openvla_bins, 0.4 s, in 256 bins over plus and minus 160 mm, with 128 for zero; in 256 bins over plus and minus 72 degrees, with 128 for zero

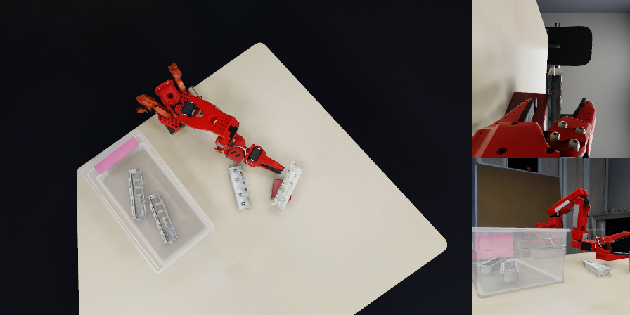R 107 31 1395, 87 50 0, 9 -14 -99, 45. Camera 1436, 0 -18 -98

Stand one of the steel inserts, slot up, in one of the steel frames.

143 137 126 128 129 128 103
